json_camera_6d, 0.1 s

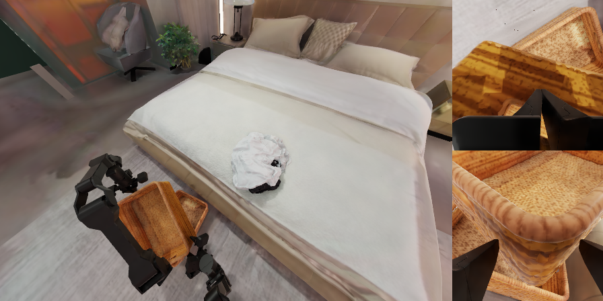R -188 491 677, -78 -19 60, 26 -97 3, 73. L -498 229 726, 13 75 65, 85 -42 31, 0. Camera 1154, -1 -57 -82
{"right": {"position": [-0.188, 0.491, 0.677], "rotation": [-0.573, -0.182, -0.799, 0.258, -0.965, 0.035], "gripper": 0.073}, "left": {"position": [-0.498, 0.229, 0.726], "rotation": [-0.503, -0.516, 0.693, 0.854, -0.421, 0.306], "gripper": 0.000}}

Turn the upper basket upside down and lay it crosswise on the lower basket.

{"right": {"position": [-0.195, 0.475, 0.667], "rotation": [-0.561, -0.113, -0.820, 0.248, -0.968, -0.036], "gripper": 0.068}, "left": {"position": [-0.496, 0.227, 0.715], "rotation": [-0.512, -0.505, 0.695, 0.846, -0.437, 0.306], "gripper": 0.000}}
